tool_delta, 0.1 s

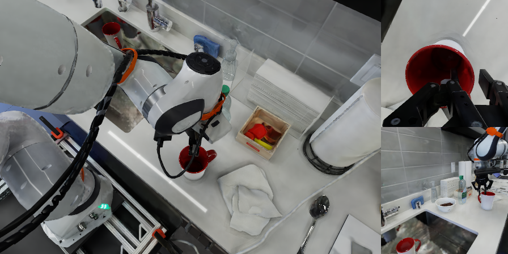R 18 711 287, -3 99 -10, 11 10 99, 32. Camera 822, 1 90 45, 100 -1 0

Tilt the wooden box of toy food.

R486496456496499513499
